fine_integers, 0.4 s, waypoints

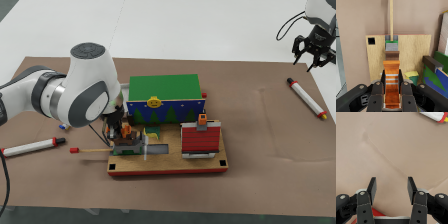R 626 -495 263, -1 0 -100, -71 -70 1, 51. L 353 167 191, 0 0 -100, 100 6 0, 22. Camera -2 -10 827, 57 2 -82, 4 -100 0
62552,-49521,26330,28923,-12115,-50,5097,35304,16750,19143,21480,22882,0,2230

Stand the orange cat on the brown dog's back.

62570,-49523,26315,28925,-12115,-49,5112,35477,16562,17852,21460,23070,4,9
